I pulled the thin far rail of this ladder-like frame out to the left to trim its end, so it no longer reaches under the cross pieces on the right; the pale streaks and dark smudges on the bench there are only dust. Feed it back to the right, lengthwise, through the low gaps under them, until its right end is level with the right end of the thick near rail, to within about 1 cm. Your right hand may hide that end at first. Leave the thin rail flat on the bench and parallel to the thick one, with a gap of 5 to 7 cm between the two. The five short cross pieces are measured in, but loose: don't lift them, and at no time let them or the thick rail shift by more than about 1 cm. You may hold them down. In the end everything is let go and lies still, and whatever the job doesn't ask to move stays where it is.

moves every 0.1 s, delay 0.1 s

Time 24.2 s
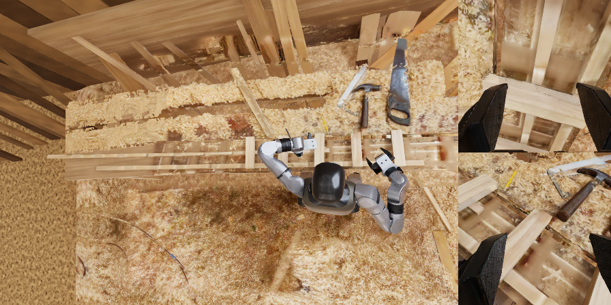C572 R548878290455554571581492558066e563864216 L467899301493600503517505402058e439826291

R482500503501495499500 L493494504503499497500
R483501502500495499495e517478505 L493495504503499496500
R482502503499495498495 L491495504504499496500
R480503503499494498500 L489494505505498496500
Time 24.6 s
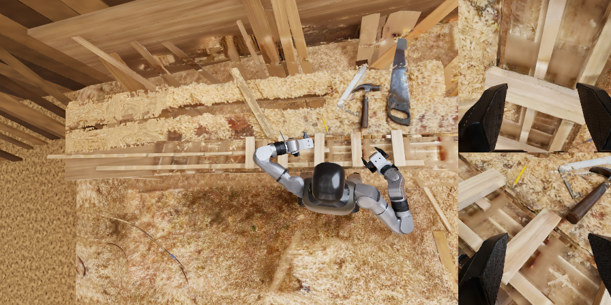C572 R542880291453558566577490563062e571853218 L463896302499600507522507403058e433825285

R480503503499495498500 L489494504504499496500
R479503503499494498500 L489494504504499495500
R479503502498494499500 L488494505504499495500
R484502501499496500500 L492496504503500497500
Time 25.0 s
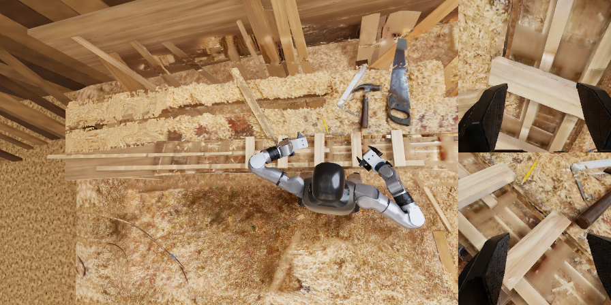C572 R537881293452561562573489568062e577846224 L459894302504599510526509404058e428825277

R485503500498496499494e508489518 L492496504503500498500
R484504501498495498494e509489523 L490496504504499497500
R481504502498494498500 L487496504505498496500
R482506501497495498500 L487496504504498496500
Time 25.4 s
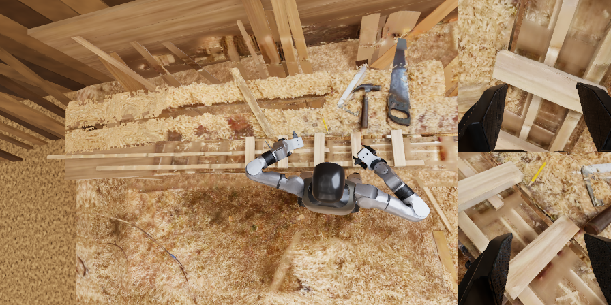C572 R532883294450564558569488572057e581843232 L456892303508599514529511405058e425825270

R483509499496495497500 L487496504504499496500
R485511497495496497500 L487497503503499496500
R485512497495495496495e501504527 L486498504504498496500
R486513496494495496495e499509527 L487498504504498496500
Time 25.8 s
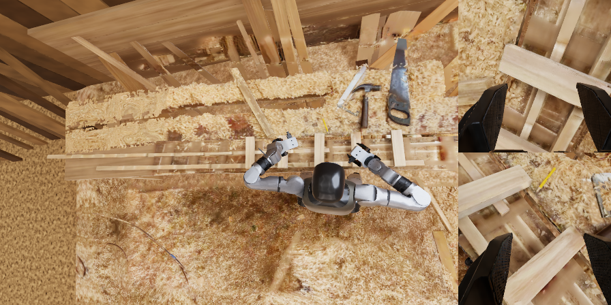C572 R527884296449566555564487576056e582844242 L452890304514597519533513407058e423826261

R486514496494494495500 L486498503504498495500
R488515497493495495500 L486498503504498495500
R490514500494495494500 L485498503504498496500
R494513499495497495500 L489499502503498497500
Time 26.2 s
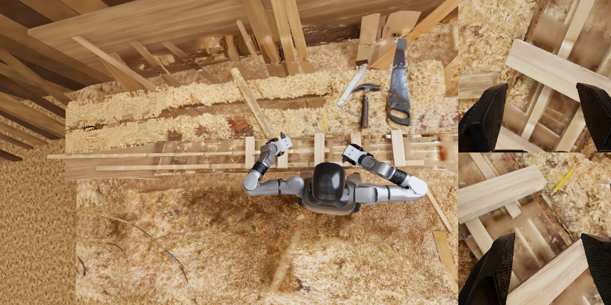C572 R520887296447571547557488582053e581849252 L447889305521595525538516409058e422827254

R494512501496497495495 L489500501503498497500
R492511503496496494495 L488500501503497496500
R490510505497494494500 L486500501503497495500
R491512503496494494500 L487500501503497495500
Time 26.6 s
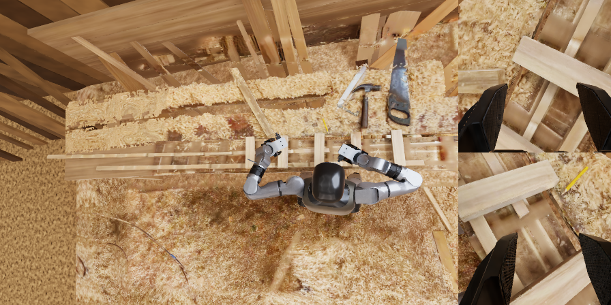C572 R516890296448575540551490585048e578854260 L444888305525592530542517411058e423828250

R492511503497495494500 L488500500503497495500e502494494
R492510505497495494500 L489500500503497495500e502493495
R491511505497494493500 L491497503506496493500
R491512506497494493500 L491495506507496493500
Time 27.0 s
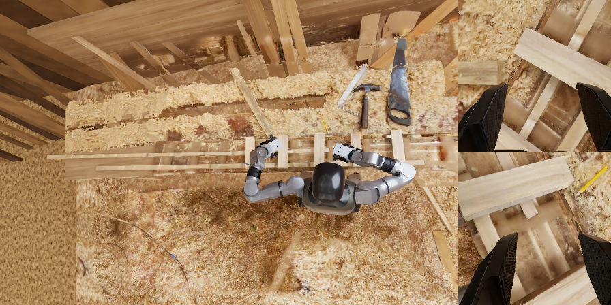C572 R512894297449580532543491590048e573857268 L440889304530590533547517413058e423827248

R491512506497493493500 L491496504506495493500
R496507506498496495500e492494515 L494495505505497495500
R496507507498495495500e492492515 L497496504504498497500
R493508506498494495500 L498497503
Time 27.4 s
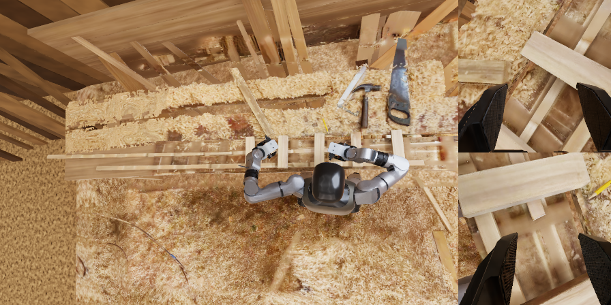C572 R509898297453585524535493593048e568857275 L438888305535585539552518417058e424824247

R490509506498493494500 L497500501
R493508507499494494500 L497499501
R495508507498494494500 L497500501
R496507508499494494500
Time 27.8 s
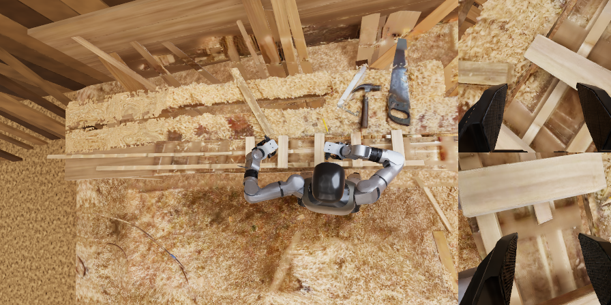C572 R506901297456588515527497596048e564856280 L438888306535584541553519417058e424824247

R495506508499494495500 L498501500
R496505508499495496500 L498501500
R496504508500495496500e491489511 L498501500
R496501508501496497500e493490509 L498501499
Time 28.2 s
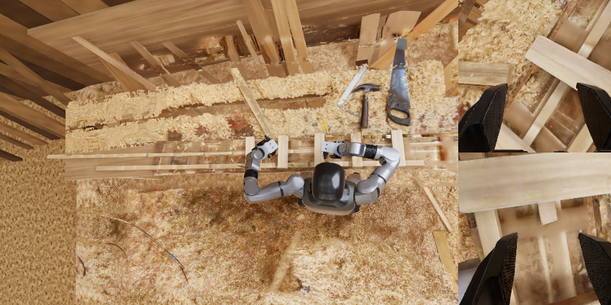C572 R504905298461592508519500598048e560855284 L438888306535584542553519417058e424824247

R496501506500496498500 L498501499
R495501505500496498500
R495501508501496497500 L498501500e501495504
R496501508501495497500 Le501495505
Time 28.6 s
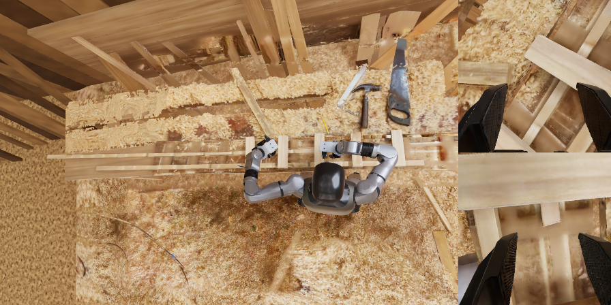C572 R503906297464593503513502599048e558853286 L437888305535585540553518417058e424823248

R497501509501495497500 L500498502
R496501509501495497500 L501496504
R496500508501497498500
R497500508501496497500
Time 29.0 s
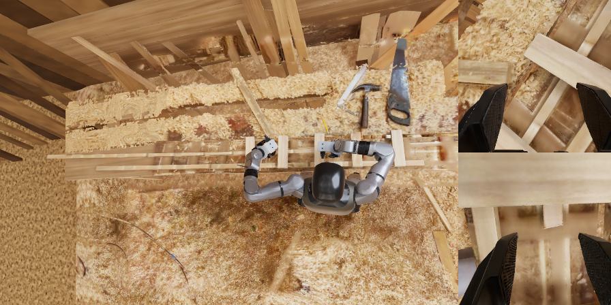C572 R503908297467594498508505600048e555852288 L437888306535584541553519417058e424822249

R497499509500495497500
R496500509500493496500
R497501509500494496500
R497501508500494496500
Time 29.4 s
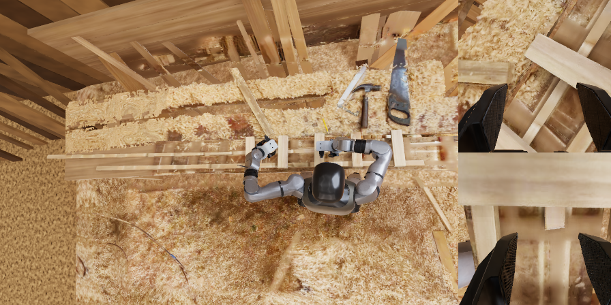C572 R503910298471596493502508600048e552850290 L437888306535584541553519417058e424822249

R498499509502497498500
R498497509503498499500
R497495509503499500500
R497495509503500500500
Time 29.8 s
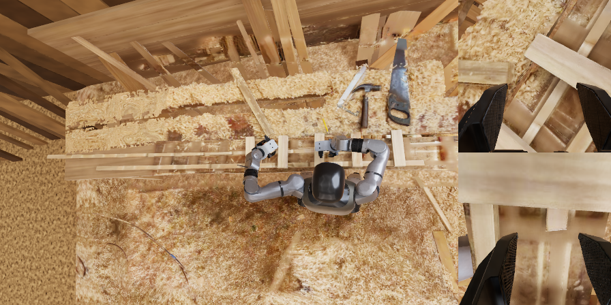C572 R503911298475596490498510599048e550849291 L437888306535584541553519417058e424822249

R497495509504500501500
R497495508504500501500
R497494508503500501500
R496494507503499501500
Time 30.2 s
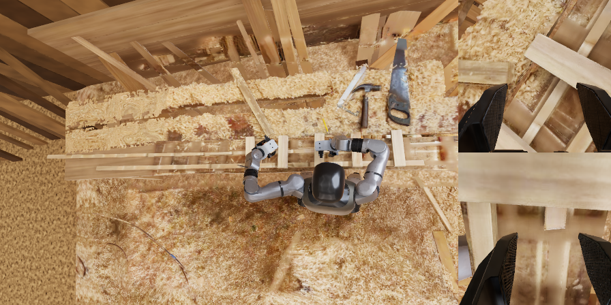C572 R503911298475596490499510600048e550849291 L437888306535584541553519417058e424822249

R496494507503499501500
R496494508503499501500
R497494508503500501500
R497494509504500501500
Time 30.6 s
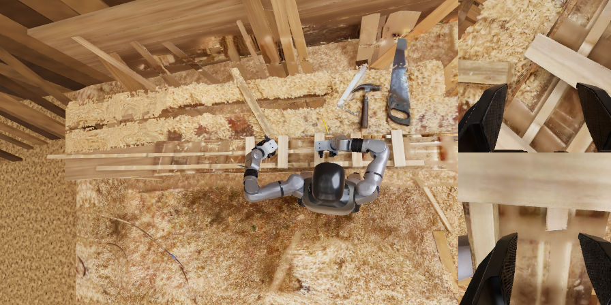C572 R503911297475596489498511599048e550849291 L437888306535584541553519417058e424822249

R497494509504500500500
R497494508503500500500
R497494507503499501500
R496494508503499501500
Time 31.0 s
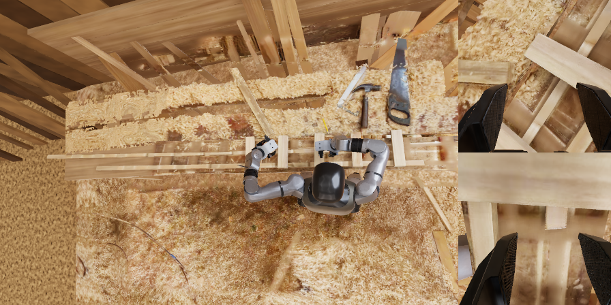C572 R503911298475596490499510599048e550849291 L437888306535584541553519417058e424822249

R496494508504500501500
R496494508504500501500
R497494508503500501500
R496494507
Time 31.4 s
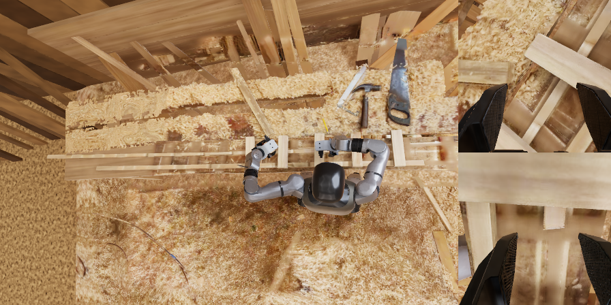C572 R503911298475596491499509600048e550849291 L437888306535584541553519417058e424822249

R496495507503499501500
R497495508503500500500
R497495508503500500500
R497495508503500500500
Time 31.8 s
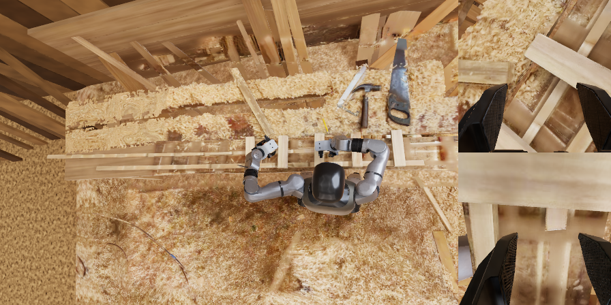C572 R502911298475596490499510599048e550849291 L437888306535584541553519417058e424822249

R497495508504500501500
R497495508504499501500
R497494508503499501500
R497494507
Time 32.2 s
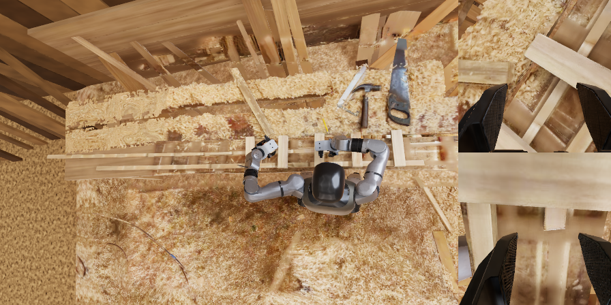C572 R502911298475596490499510599048e550849291 L437888306535584541553519417058e424822249

R497494508503500500500
R498494509504500500500
R497494509504500500500
R497494509504500501500
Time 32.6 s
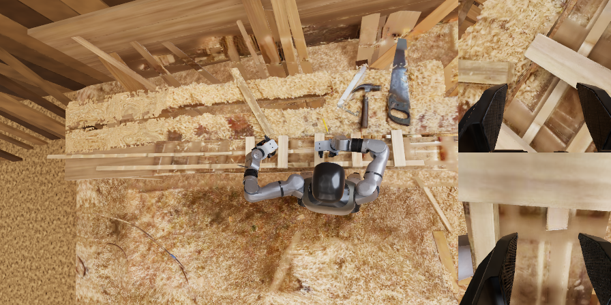C572 R503911298475596490498510599048e550849291 L437888306535584541553519417058e424822249

R497494509503500501500
R496494508503499501500
R496494508503499501500
R497494509504500501500
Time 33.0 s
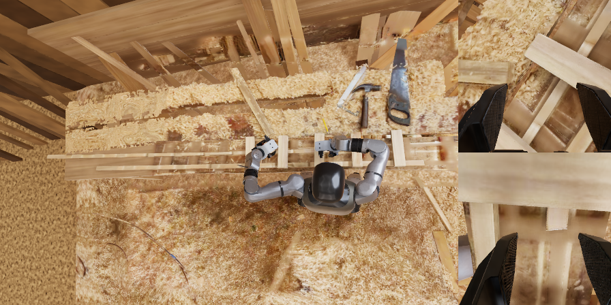C572 R503911297475596489498511599048e550849291 L437888306535584541553519417058e424822249

R497494509504500501500
R497494509504500501500
R496494508503500501500
R496494508503500501500
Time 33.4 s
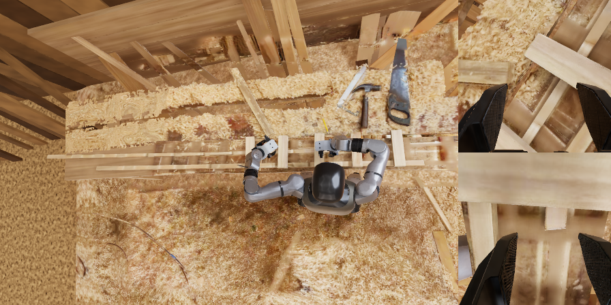C572 R503911298475596490499510599048e550849291 L437888306535584541553519417058e424822249

R496494508503500501500
R497494508503500501500
R497494507503500501500
R497496506
R498496506
R498496506
R498496506
R498496506
R498496506
R498496506
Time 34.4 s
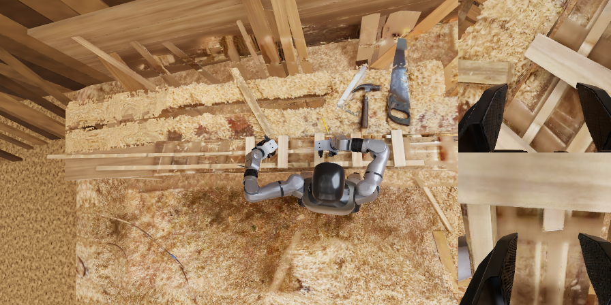C572 R502910298474596491499509600048e550849291 L437888306535584541553519417058e424822249

R498497504
R499498503
hold
hold
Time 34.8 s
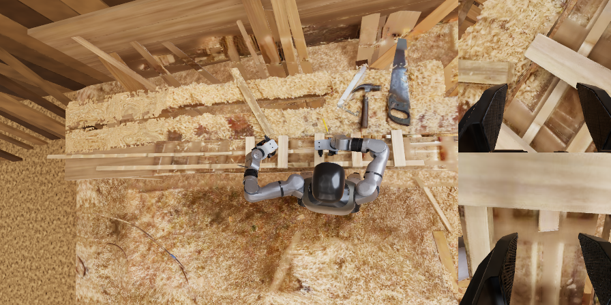C572 R502910300474596492499508600048e550849291 L437888306535584541553519417058e424822249

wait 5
R499509499500500500493
R498515499500500500493
R498515499
R499514499
R499513499
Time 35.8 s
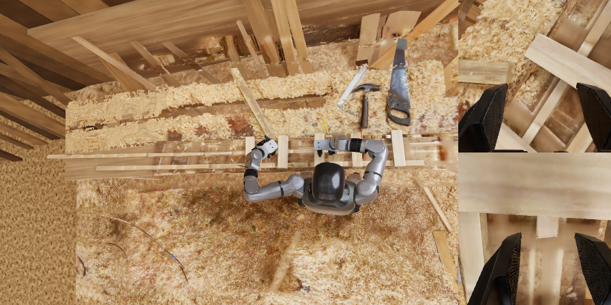C572 R501913300474596493499507600042e549851291 L437888306535584541553519417058e424822249

R500513498
R500511499500499499494
R500510498500499499494
R500508498
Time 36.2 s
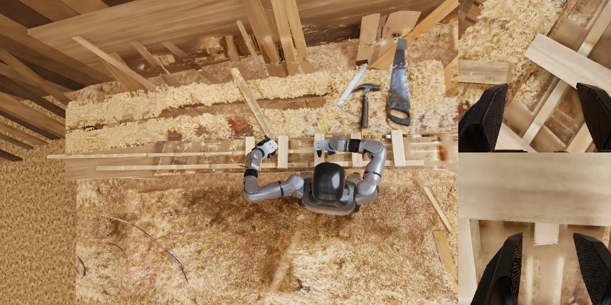C572 R500917300474596493498507600037e547853291 L437888306535584541553519417058e424822249

R501508498
R501507498
R501507497
R500507497
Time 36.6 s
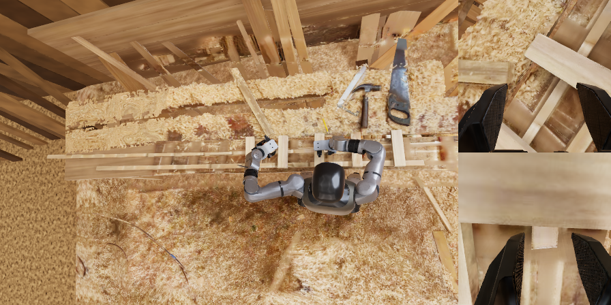C572 R501919300474596493498506600037e547854290 L437888306535584541553519417058e424822249

R500505497
R500504497
R501503497
R501503497
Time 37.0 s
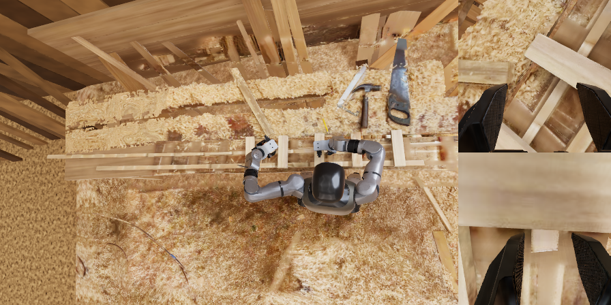C572 R500920300474596494498506600037e547854290 L437888306535584541553519417058e424822249

R501502497
R501502497
R501502497
R501502497
R501502497
R501502497
R501502497
R500501498
hold
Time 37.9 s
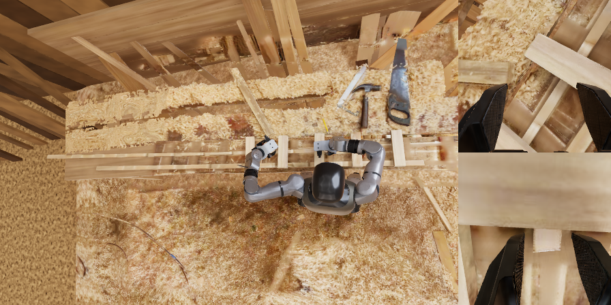C572 R501920300475596493498507600037e547854290 L437888306535584541553519417058e424822249

hold
R500502499
R500503499
R500503499500500500472
R500503499500500500472
R501502501501501500484
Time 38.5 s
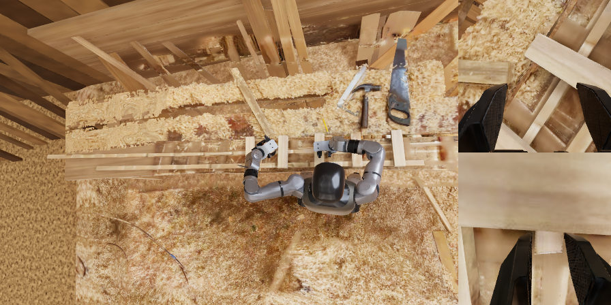C572 R500920299474596492498508600022e547854290 L437888306535584541553519417058e424822249

R501503501500501500487
R501503500500501500487
R501503500500500499487
R501502500
R501502500
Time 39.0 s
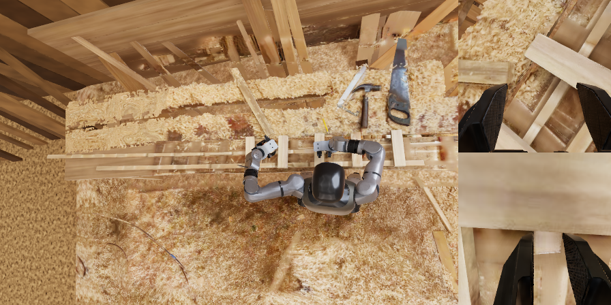C572 R500920299474596492498508600022e547854290 L437888306535584541553519417058e424822249

R501502500
R501502500
R501502500
R501502500
R501502500
R501502501
R501502501
R501503500
R501502500
R501502500
R501502500
R506501500
R510500500
R523500501
R532500501
